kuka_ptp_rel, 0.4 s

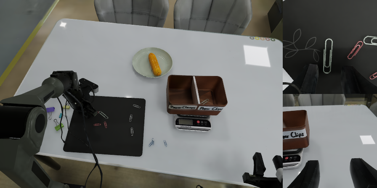R joints -1 14 -8 -9 17 10, 191 -289 177, 95 0 -32, 1 -100 3, 36. L joints 4 105 -60 -5 52 34, 307 325 25, -3 -3 -100, -42 -91 4, 26. Camera 4 35 733, 52 9 -85, 18 -98 0

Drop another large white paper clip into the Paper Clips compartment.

R: GRIP(35.9)
L: PTP_REL {A1 0.01, A2 -0.13, A3 0.36, A4 -0.02, A5 -0.29, A6 0.04}
L: GRIP(25.6)
